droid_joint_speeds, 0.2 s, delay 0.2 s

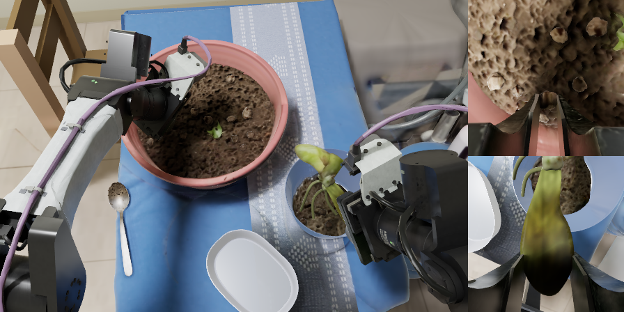R joints 10 55 56 -53 -9 -12, 230 -192 196, 57 24 -78, 41 -91 1, 41. L joints -14 120 101 -39 14 33, 486 107 115, 44 -35 -83, -75 -65 -12, 17. Camera 53 -2 824, 44 -2 -90, -8 -100 -2

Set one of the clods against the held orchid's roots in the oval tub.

[0.93, -0.19, -0.51, 0.34, 0.32, 0.40, 0.62, -0.27, -0.69, -0.77, -0.09, 0.17, -0.28, 0.89]
